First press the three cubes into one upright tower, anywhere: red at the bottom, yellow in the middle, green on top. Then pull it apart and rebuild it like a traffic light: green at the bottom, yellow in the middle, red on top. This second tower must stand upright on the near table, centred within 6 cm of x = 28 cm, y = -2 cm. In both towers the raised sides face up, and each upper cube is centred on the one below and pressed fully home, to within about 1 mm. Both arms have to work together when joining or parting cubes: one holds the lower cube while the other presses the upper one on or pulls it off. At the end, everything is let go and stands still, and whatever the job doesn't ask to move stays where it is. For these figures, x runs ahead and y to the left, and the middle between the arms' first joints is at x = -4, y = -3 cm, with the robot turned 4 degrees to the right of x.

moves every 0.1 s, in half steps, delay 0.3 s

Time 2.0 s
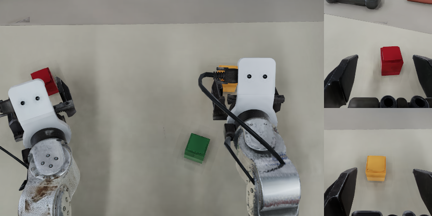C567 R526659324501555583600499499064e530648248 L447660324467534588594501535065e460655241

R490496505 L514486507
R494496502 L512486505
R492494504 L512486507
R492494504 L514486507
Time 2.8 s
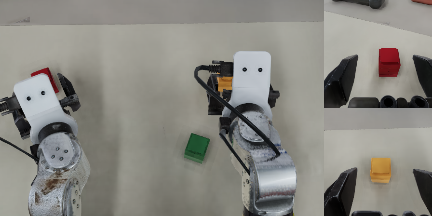C567 R525659325501557582600501498064e529647250 L448659325463534586592501539065e462654243

R494496502 L514486507
R494496502 L514486507
R494496502 L514486505
R494496502 L514486505
R494496502 L514484507
R496498500 L514484507
L514486505
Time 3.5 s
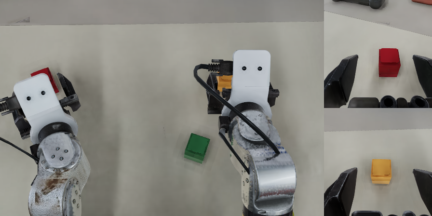C567 R525658326501557582600501498064e529647250 L448659325463534586592501539065e462654243

L514486505
L514484507
L514486507
L514486505
L514486505
L514484507
L512484507
L514486505
L514486505
L514486507
R500516506500502500500 L511506515504504500500
R499530510500504500500 L510526525506504500500
R501544516500506500500 L506536532506506500500
R503546518498506500500 L506530530506506500500
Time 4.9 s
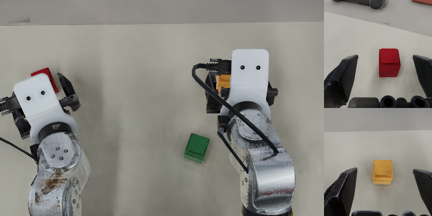C567 R524658326501557582600500499064e529647250 L447660325463534586592501540065e462654243

R503540516 L508520526506504500500
R503530510 L511508521506504500500
R503520510502502500500 L511500517506504500500
R503520510 L511494515506504500500
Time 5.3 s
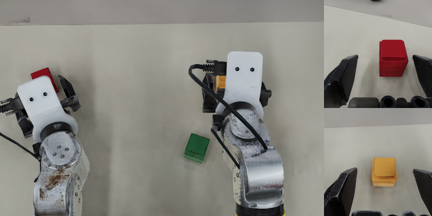C567 R524666328503558582600500496064e528647250 L446668329463534586592501539065e461654243

R502522508 L513492515506504500500
R500520508 L513490513506504500500
R500516508500502500500 L513490513504504500500
R500516508500502500482 L513488513504506502500
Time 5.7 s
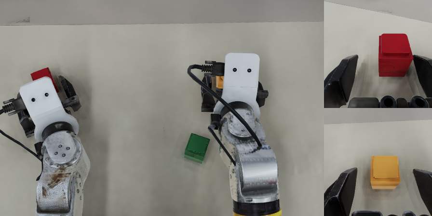C567 R525670330504557582600500495064e528647250 L445671330463534586592501540065e461654244

R502512508500502500482 L513486511506506502500
R502508506500500500491 L515484511506504500500
R502504504 L517484509506504500500
L515486509
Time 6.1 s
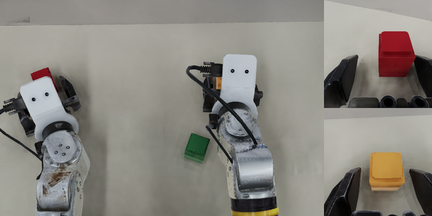C567 R524672331505557582600500494048e527647250 L445672330463534586592501539065e460654244

R504498502 L517486509504504500500
R504498502 L517486509
R504498502 L517486509504504500500
R504498502 L517486509504504500500
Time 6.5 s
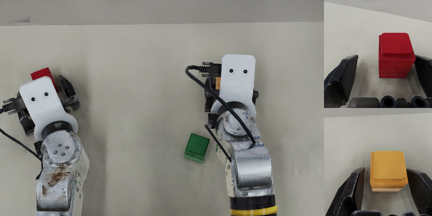C567 R524673332505558582600500494047e527647250 L445671330463533587592501539065e460654245

R504498502 L517486509504506500500
R504498502 L517486509504506500500
L517484509504504500500
L515484509506504500500
L517484509506504500500
L517484511506504500500
L517486509
